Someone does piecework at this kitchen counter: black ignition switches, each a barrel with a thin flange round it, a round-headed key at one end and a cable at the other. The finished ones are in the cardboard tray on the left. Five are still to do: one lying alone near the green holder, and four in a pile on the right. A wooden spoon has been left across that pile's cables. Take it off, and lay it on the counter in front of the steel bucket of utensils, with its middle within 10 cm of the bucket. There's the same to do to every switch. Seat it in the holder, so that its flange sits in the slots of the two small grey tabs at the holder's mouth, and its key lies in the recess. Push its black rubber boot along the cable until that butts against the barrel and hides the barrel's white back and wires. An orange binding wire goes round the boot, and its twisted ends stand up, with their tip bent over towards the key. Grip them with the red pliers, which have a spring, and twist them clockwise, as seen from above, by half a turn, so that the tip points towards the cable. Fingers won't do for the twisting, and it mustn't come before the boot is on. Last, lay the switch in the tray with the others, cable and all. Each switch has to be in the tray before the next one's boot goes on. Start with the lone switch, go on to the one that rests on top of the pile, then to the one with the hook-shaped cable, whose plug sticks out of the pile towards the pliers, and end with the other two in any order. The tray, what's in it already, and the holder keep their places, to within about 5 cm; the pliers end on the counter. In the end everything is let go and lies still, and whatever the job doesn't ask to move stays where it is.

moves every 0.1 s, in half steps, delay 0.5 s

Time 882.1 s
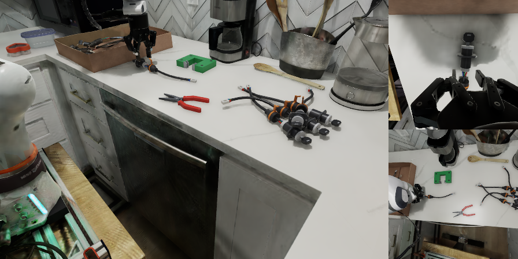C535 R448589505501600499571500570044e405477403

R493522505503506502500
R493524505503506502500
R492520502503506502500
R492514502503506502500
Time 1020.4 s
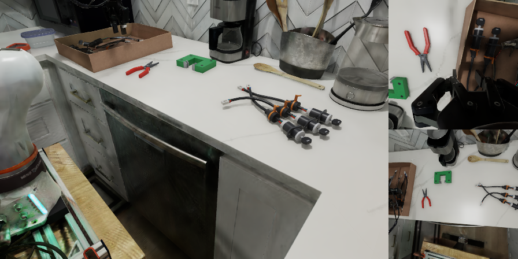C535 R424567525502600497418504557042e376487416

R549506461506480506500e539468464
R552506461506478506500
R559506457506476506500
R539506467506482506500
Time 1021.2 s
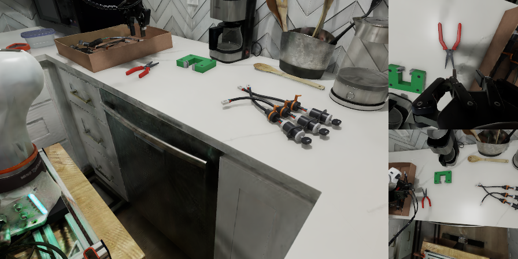C535 R447567513502600496410503543042e384482412

R545508466508480507500
R548508463506478506500
R560508456507476504500e541478468
R542508466507482504500e536480470
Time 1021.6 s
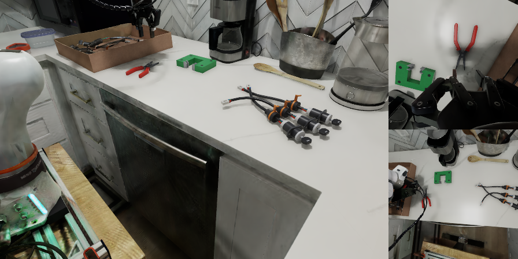C535 R455567508502600496407503537042e388481411

R542508466509480505500
R543506465509478505500
R554506457507476504500
R537508468507480504500
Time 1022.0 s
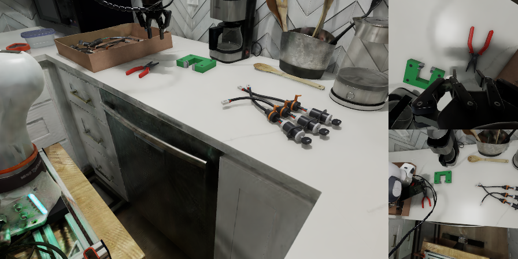C535 R465567502501600496405503530042e392480409

R539508464507480504500
R542510462507476504500
R552510456508474502500
R538510466508480502500
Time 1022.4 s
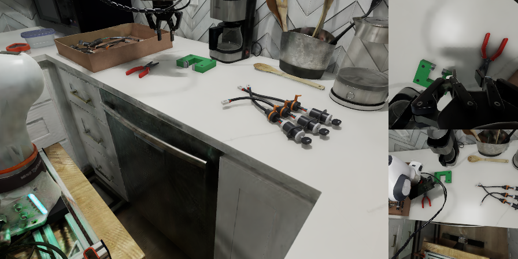C535 R477567495501600496402502522042e396479408

R539508464508480502500
R540508461508478502500
R551510455508474502500
R538510466508478502500
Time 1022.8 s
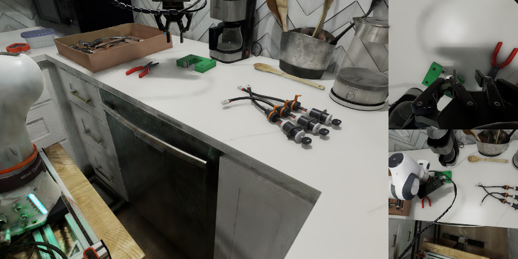C535 R484567489501600496401501514042e399479407

R540510463508478502500e530488471
R542510462508476502500e530488471
R551508455508474502500
R535504467508480502500
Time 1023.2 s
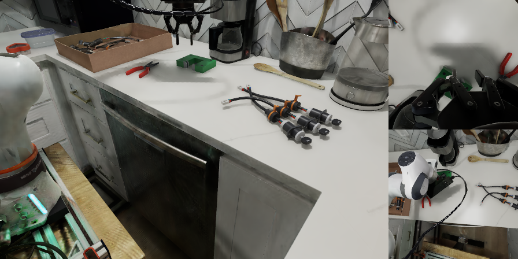C535 R493567482501600496400501506042e403479406

R539502464508478502500
R541502464507476499500
R549502454507474499500
R537502468507480499500
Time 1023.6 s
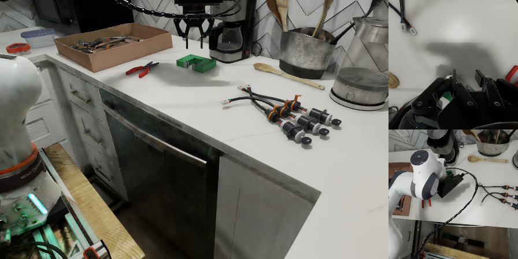C535 R502568474500600496400500497042e407479405

R540504465507478499500
R544504463507476499500
R551506455506474501500
R539506467506480501500
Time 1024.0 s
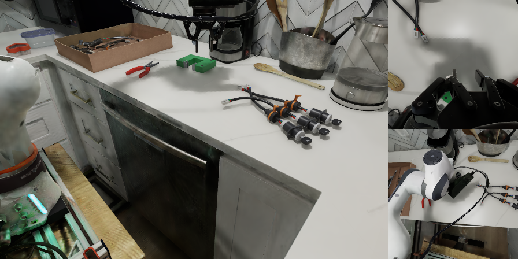C535 R511568464500600496401499487042e410479404

R542508466506480501500e526502487
R544510463506476501500e529504489
R553510454506474501500
R540508465504480500500
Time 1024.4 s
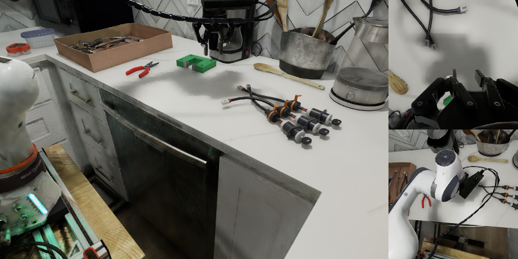C535 R517568457500600496402499479042e413479402

R543510465504478500500
R546512464504476500500
R554512457504474500500
R542512471505480503500
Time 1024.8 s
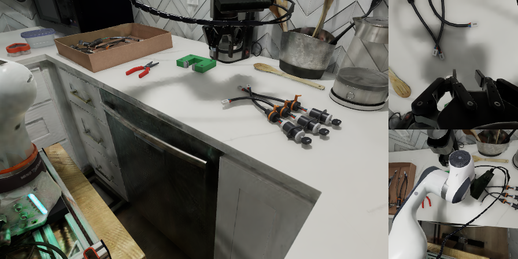C535 R526568447500600497405499469042e418480401

R544514467505482503500
R548516468505480503500
R558518459506478501500
R545516473506484501500
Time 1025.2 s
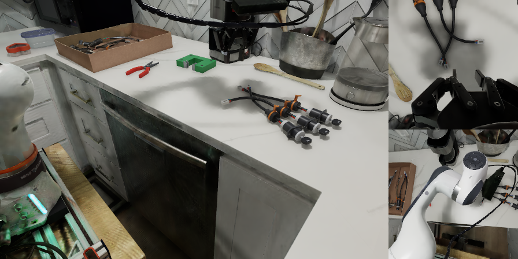C535 R532568440501600497408499461042e421480400

R546518471506486501500
R550520468506486501500
R557522461506484501500e550528494
R545520473506488501500e542522491
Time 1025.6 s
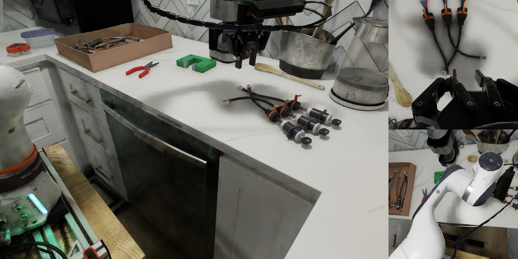C535 R540569431500600496412499453042e425482399

R547522469508490502500
R551524467506490501500
R559526460506490501500
R546524475506492501500
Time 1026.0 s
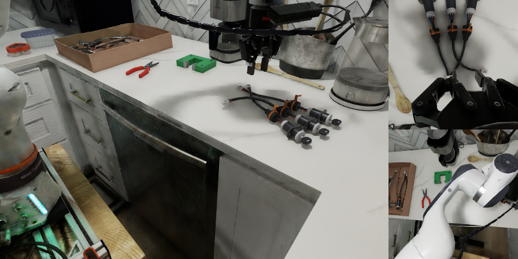C535 R547571422501600496414499449042e431485399

R548526476506494501500
R545526482506494501500
R544524483507494499500
R541524484507496499500
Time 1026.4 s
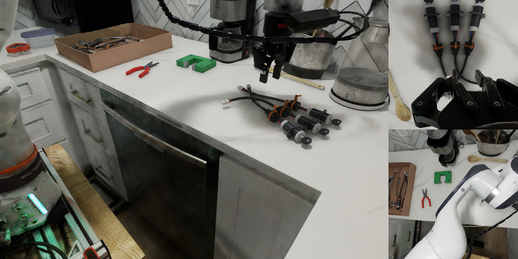C535 R554573414500600496416498446042e437488397

R535520490507496499500
R530516496507496499500
R524514502507496499500
R522512506509496500500
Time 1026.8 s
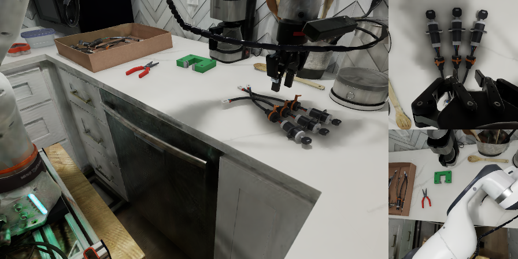C535 R560576407500600496416498445042e442492396

R518512508509496500500
R519512506509496500500
R519512506507496499500
R518512508507494499500
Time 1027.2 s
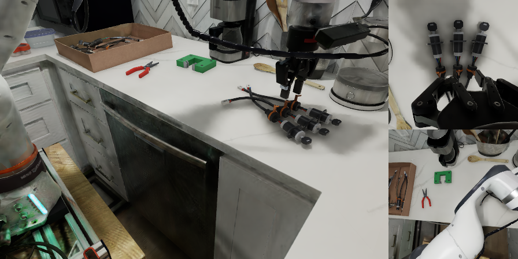C535 R564578402500600496416497446042e446495396

R514510512507494499500
R509510517509496500500
R507508520509496500500
R507506520510496499500
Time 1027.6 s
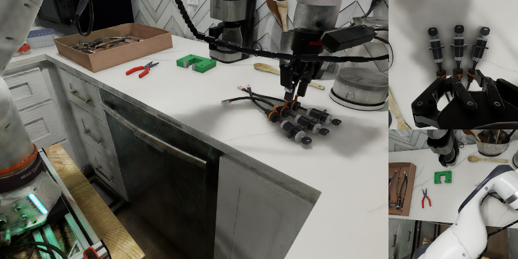C535 R566578400499600496416497446042e448497395

R505506519508496498500
R505506519508496498500
R506506515505496498500
R506506510
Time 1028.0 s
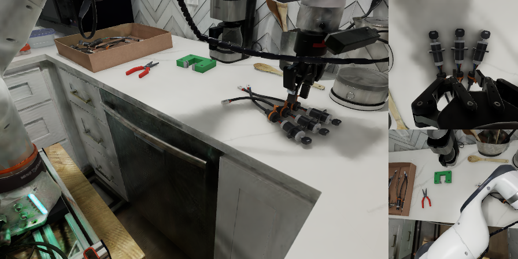C535 R567579399499600496416497445042e449498395

R506504506
R506502501
R504500500
hold
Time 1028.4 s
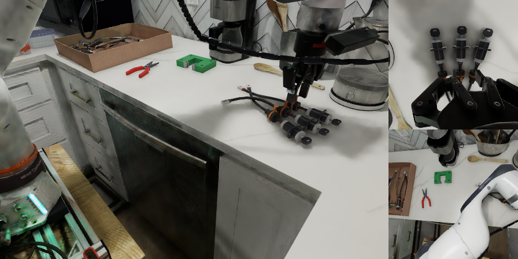C535 R567579401499600498417498444042e449498395

hold
hold
hold
hold
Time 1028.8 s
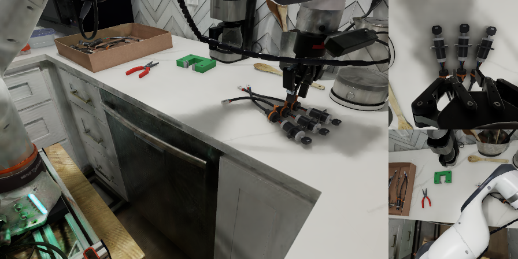C535 R568580402499600499417499444042e449499395

R508512486
R516524475
R520540468
R522548469
R519540479
R513536489
R508530498
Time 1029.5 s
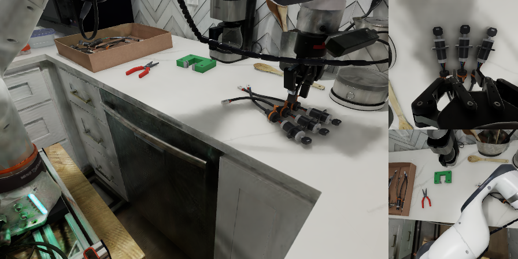C535 R568581401500600499417499444042e450499394

R506526501
R503520502
R503518499
R503516499
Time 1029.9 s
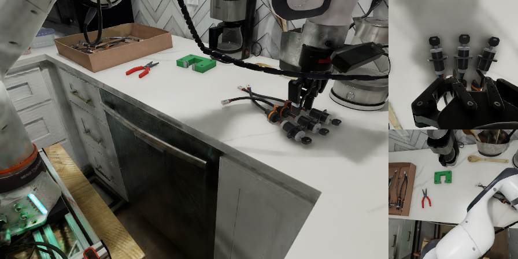C535 R571588396500600499417499444042e453502394

R501518498
R500520500
R500520500
R497514501
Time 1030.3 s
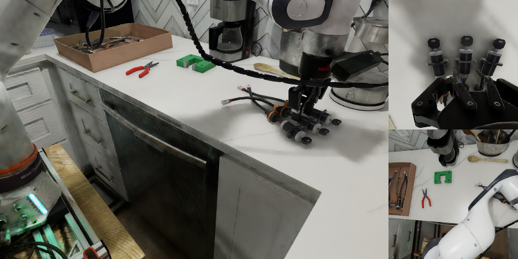C535 R572591396500600498417499444042e454504394

R497508501
R496502500
R496500500
hold
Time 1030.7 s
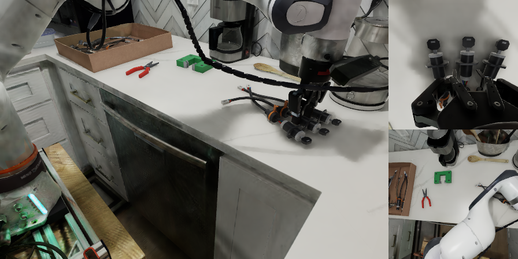C535 R572594396500600498417499444042e454505394

hold
R496500500500500500460
R497500498500500500460
R496500500500500500462
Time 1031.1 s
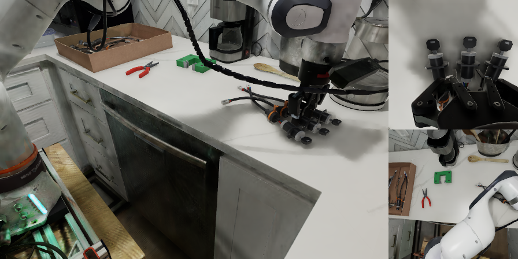C535 R572595396500600498417499444042e455506394

R496500500500500500471
R496500500500500500473
R496500500500500500473
R496500500500500500473
R496500500
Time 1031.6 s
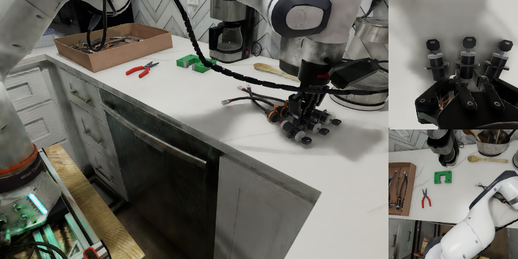C535 R572595396500600498417499444027e455505394

R496500500
R496500500
R496500500
hold
hold
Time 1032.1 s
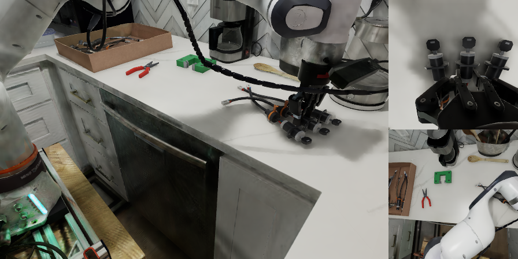C535 R572595396500600499417499444027e454505394

hold
hold
R498472499
R498446499
